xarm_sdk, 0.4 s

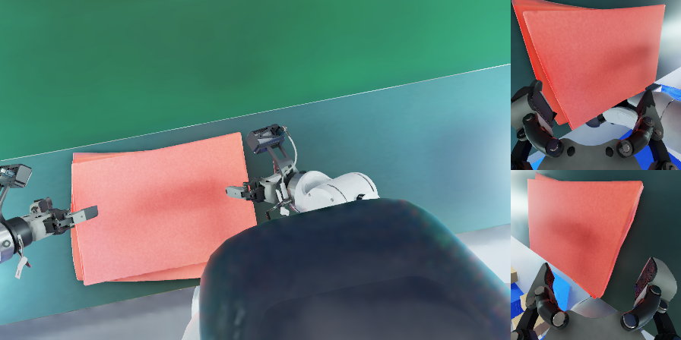R 291 18 144, 35 57 -75, 23 -82 -51, 121. L 298 376 159, 29 -53 -79, -18 -85 50, 121. Camera 188 27 958, 15 -3 -99, -19 -98 0
right.set_servo_cartesian([290.8, 17.7, 144.0, -145.4, -24.9, -0.3])
right.set_gripper_position(850)
left.set_servo_cartesian([298.0, 376.5, 159.2, 147.8, -20.1, 0.4])
left.set_gripper_position(850)

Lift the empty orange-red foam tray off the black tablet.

right.set_servo_cartesian([276.8, 40.1, 134.8, -143.3, -22.2, 0.1])
left.set_servo_cartesian([283.5, 388.8, 138.4, 146.1, -16.7, 0.0])
